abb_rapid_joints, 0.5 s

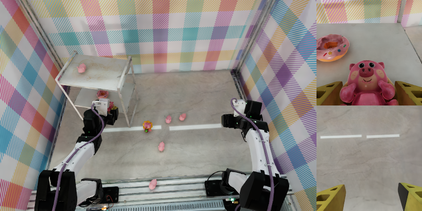R joints -18 61 47 -37 -12 -14, 288 -362 160, 62 1 -78, 0 -100 0, 60. L joints -7 68 30 19 6 2, 376 243 186, 92 -21 -33, -22 -98 0, 54. Camera -161 28 977, 56 -3 -83, -6 -100 0
T_ROB_R: MoveAbsJ [-17.6,61.5,46.5,-37.5,-12.1,-13.9], vmax, fine, tool0;
T_ROB_R: g_MoveTo 59.6;
T_ROB_L: MoveAbsJ [-7.0,67.8,30.3,18.9,5.7,2.2], vmax, fine, tool0;
T_ROB_L: g_MoveTo 54.0;

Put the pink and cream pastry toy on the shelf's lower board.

T_ROB_R: MoveAbsJ [-4.5,59.5,46.1,-48.0,-16.7,-27.6], vmax, fine, tool0;
T_ROB_R: g_MoveTo 60.5;
T_ROB_L: MoveAbsJ [-7.1,77.4,35.5,23.1,5.9,2.8], vmax, fine, tool0;
T_ROB_L: g_MoveTo 43.3;
